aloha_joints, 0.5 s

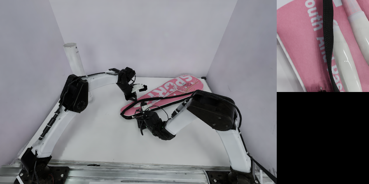R joints 58 127 56 37 31 17, 335 -21 13, 82 34 -47, -40 92 -3, 66. L joints -36 146 129 -52 18 36, 444 31 45, 11 -44 -89, -97 -25 0, 0. Camera -177 1 658, 75 1 -66, 3 -100 1
[-0.630, 2.547, 2.251, -0.906, 0.307, 0.633, 0.00, 1.012, 2.212, 0.975, 0.650, 0.544, 0.292, 0.71]

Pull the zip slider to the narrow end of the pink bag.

[-0.629, 2.564, 2.259, -0.880, 0.317, 0.631, 0.00, 1.181, 2.328, 1.271, 0.455, 0.675, 0.403, 0.71]
